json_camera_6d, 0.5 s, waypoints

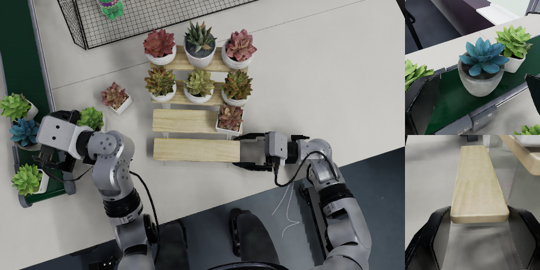R 80 38 799, -98 -1 20, 5 -97 24, 51. L -313 4 694, -92 -11 39, 21 -95 24, 80. Camera 825, 0 -23 -97
{"right": {"position": [0.080, 0.038, 0.799], "rotation": [-0.188, -0.242, -0.952, 0.052, -0.970, 0.236], "gripper": 0.051}, "left": {"position": [-0.313, 0.004, 0.694], "rotation": [-0.343, -0.300, -0.890, 0.211, -0.948, 0.238], "gripper": 0.080}}

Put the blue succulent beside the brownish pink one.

{"right": {"position": [0.080, 0.038, 0.799], "rotation": [-0.188, -0.242, -0.952, 0.052, -0.970, 0.236], "gripper": 0.009}, "left": {"position": [-0.354, 0.001, 0.725], "rotation": [-0.340, -0.299, -0.892, 0.198, -0.950, 0.243], "gripper": 0.080}}
